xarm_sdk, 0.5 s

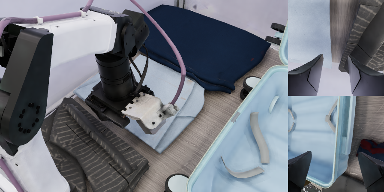R 306 -276 170, 65 47 -60, 13 -84 -52, 88. L 256 406 80, 9 -1 -100, -100 -1 -9, 46. Camera -115 -12 698, 52 46 -72, 65 -76 -1
right.set_servo_cartesian([305.9, -275.8, 170.0, -138.9, -37.8, -19.1])
right.set_gripper_position(850)
left.set_servo_cartesian([256.0, 405.7, 79.6, -175.0, -0.5, -89.4])
left.set_gripper_position(442)

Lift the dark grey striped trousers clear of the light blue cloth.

right.set_servo_cartesian([306.0, -275.8, 170.1, -138.9, -37.8, -19.2])
left.set_servo_cartesian([272.2, 410.9, 62.9, -173.2, -0.4, -90.0])
left.set_gripper_position(440)
